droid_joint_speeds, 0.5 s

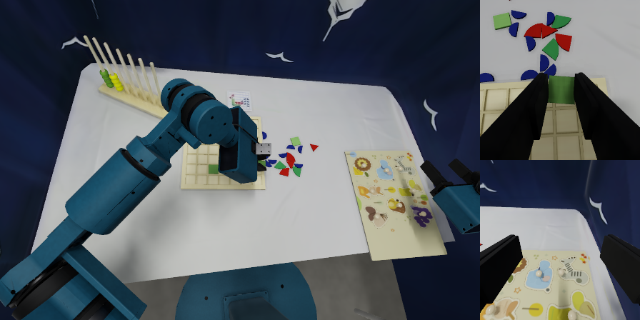R joints 69 -90 76 116 -31 -30 -152, 378 -429 129, 93 -2 -37, -2 -100 -1, 72. L joints -114 -102 137 -81 -35 82 47, 450 -12 46, -7 -57 -82, -99 14 -1, 23. Camera 255 131 583, 35 -16 -92, -12 -99 12

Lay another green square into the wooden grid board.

[0.00, 0.00, 0.00, 0.00, 0.00, 0.00, 0.00, 0.00, 0.13, 0.05, -0.81, -0.23, 0.16, 0.46, 0.47, 0.72]
